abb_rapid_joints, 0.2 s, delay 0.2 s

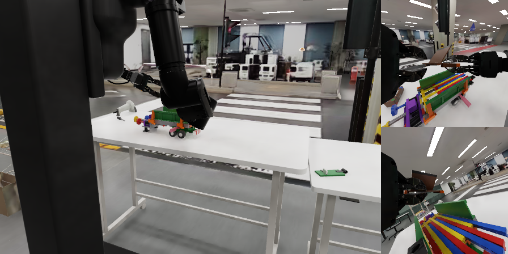R joints 3 -13 7 -88 -128 41 -10, 476 -42 198, 69 72 -3, -34 28 -90, 4. L joints -35 51 -64 -111 -37 12 -16, 511 37 208, 64 -62 -44, -35 28 -90, 29. Camera -728 -628 412, 89 37 -27, 39 -92 0
T_ROB_R: MoveAbsJ [2.8,-13.3,7.0,-87.6,-127.6,40.6,-9.6], vmax, fine, tool0;
T_ROB_R: g_MoveTo 4.5;
T_ROB_L: MoveAbsJ [-34.9,50.7,-64.4,-110.6,-36.8,11.7,-16.1], vmax, fine, tool0;
T_ROB_L: g_MoveTo 29.1;

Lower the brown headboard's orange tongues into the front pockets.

T_ROB_R: g_MoveTo 0.0;
T_ROB_L: MoveAbsJ [-35.9,48.2,-65.0,-107.6,-37.2,11.1,-16.0], vmax, fine, tool0;
T_ROB_L: g_MoveTo 30.6;
